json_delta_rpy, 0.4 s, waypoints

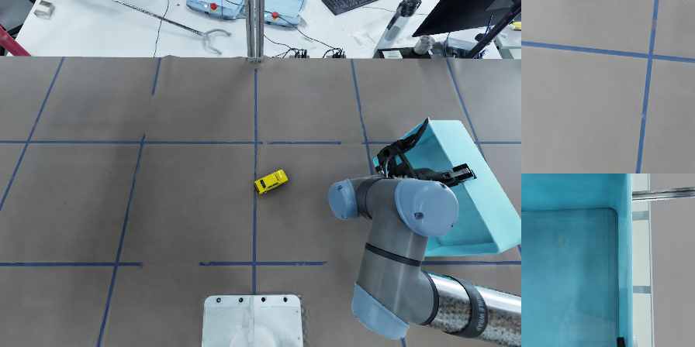R 389 -482 235, 21 -97 -13, 2 -13 99, 5. L 465 867 240, -1 4 -100, 7 -100 -4, 88. Camera 228 -18 691, 35 -1 -94, -1 -100 1

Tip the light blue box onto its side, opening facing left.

{"right": {"position": {"x": 0.2, "y": 0.0, "z": 2.2}, "rotation": {"roll": 0.2, "pitch": 0.0, "yaw": -0.1}, "grip": 0.04}}
